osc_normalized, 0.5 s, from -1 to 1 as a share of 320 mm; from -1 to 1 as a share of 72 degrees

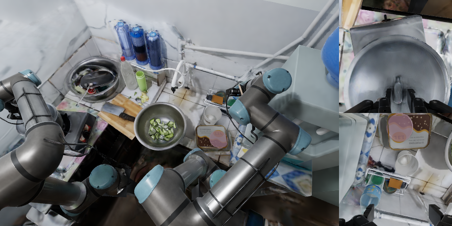R 370 -350 426, 47 -1 -88, 1 100 0, 88. L 282 739 287, 0 0 -100, -98 22 0, 30. Camera -114 -50 1077, 49 3 -87, 6 -100 -1

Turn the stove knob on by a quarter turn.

[0.000, 0.000, 0.000, 0.000, 0.000, 0.000, -1.00, 0.024, -0.114, 0.234, 0.010, 0.068, -0.085, 0.31]
